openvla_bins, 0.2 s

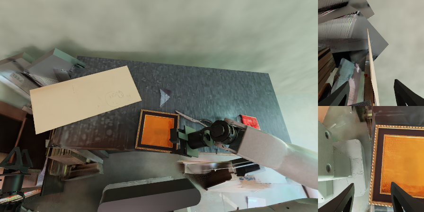R 53 155 628, -70 35 63, 0 -87 48, 48. L -551 180 644, -9 -92 38, 25 -39 -88, 58. Camera 726, 12 -42 -90

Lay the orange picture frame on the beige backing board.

128 128 128 130 138 126 140 128 128 128 128 128 128 167
